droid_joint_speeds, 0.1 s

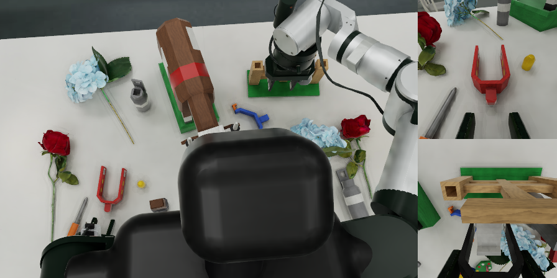R joints -86 -51 76 -70 -88 75 -47, 422 -196 193, -9 1 -100, -6 -100 0, 64. L joints 21 44 -41 -81 -127 44 -70, 105 305 42, 85 -16 -50, -19 -98 0, 36. Camera 60 26 1192, 22 -2 -98, -8 -100 0

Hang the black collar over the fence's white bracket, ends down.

[0.01, -0.01, 0.00, -0.02, 0.00, 0.00, 0.00, 0.74, 0.00, 0.00, 0.00, 0.00, 0.00, 0.00, 0.00, 0.58]
